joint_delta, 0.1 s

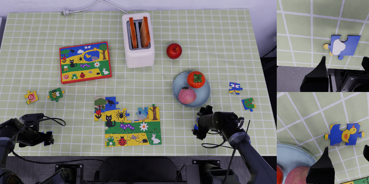R joints 2 83 -33 9 42 109, 209 -272 29, 4 10 -99, -92 39 0, 72. L joints 34 88 -37 4 52 27, 145 415 28, -20 -1 -98, 5 -100 0, 75. Camera 149 -3 848, 25 -1 -97, -2 -100 0

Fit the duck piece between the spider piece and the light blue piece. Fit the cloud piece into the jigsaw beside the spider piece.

R500509503503488490501 L500510503500492500501
